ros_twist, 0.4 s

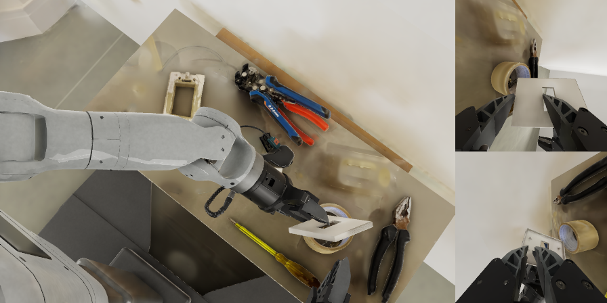R 291 -283 167, 96 22 -17, -20 16 -97, 14. L 335 -210 101, 15 -82 -55, 15 -53 84, 49. Camera 133 -180 1105, 20 16 -97, 63 -78 0

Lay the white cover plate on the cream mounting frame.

right_twist: {linear: {x: -0.015, y: 0.026, z: -0.004}, angular: {x: -0.66, y: 0.01, z: 0.24}}
right_gripper: {position: 0.014}
left_twist: {linear: {x: 0.000, y: 0.000, z: 0.000}, angular: {x: 0.00, y: 0.00, z: 0.00}}
left_gripper: {position: 0.007}
